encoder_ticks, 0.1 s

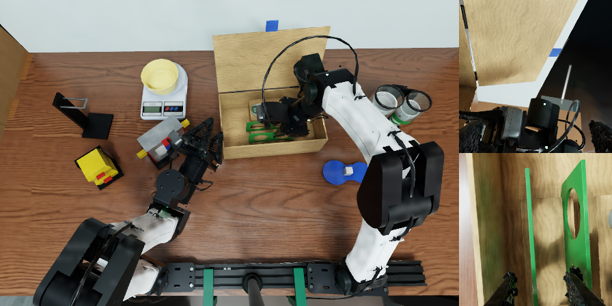R joints 16 118 95 -60 -24 -79, 393 -79 108, 2 43 -90, 100 7 5, 29. L joints -24 87 15 76 4 -104, 347 87 206, 89 -45 8, 4 24 97, 71. Camera 64 34 799, 35 3 -94, 1 -100 -3
2225,3385,3127,1371,1769,1145,29,1771,3036,2224,2911,2095,869,71

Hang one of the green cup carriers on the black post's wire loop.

2229,3401,3131,1364,1771,1149,29,1771,3036,2224,2911,2095,869,71
